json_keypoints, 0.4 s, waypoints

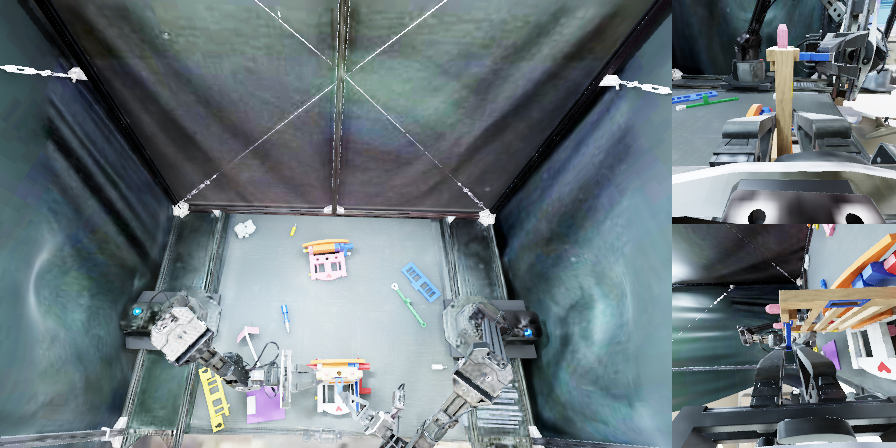R -214 -32 163, 67 74 2, 0 3 -100, 7. L -167 32 108, 4 -100 1, -100 -4 1, 15. Camera -262 9 1215, 47 -1 -88, 2 -100 2
{"right": {"points": [-294.2, -120.4, 160.5, -213.6, -32.0, 176.7, -213.5, -31.2, 149.8]}, "left": {"points": [-172.5, 151.7, 106.9, -184.9, 31.0, 108.3, -150.0, 32.5, 107.8]}}

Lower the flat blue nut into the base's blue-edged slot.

{"right": {"points": [-287.8, -120.5, 159.8, -207.2, -31.9, 172.7, -207.1, -31.4, 152.7]}, "left": {"points": [-172.6, 151.5, 107.0, -177.5, 31.2, 108.2, -157.5, 32.1, 107.9]}}
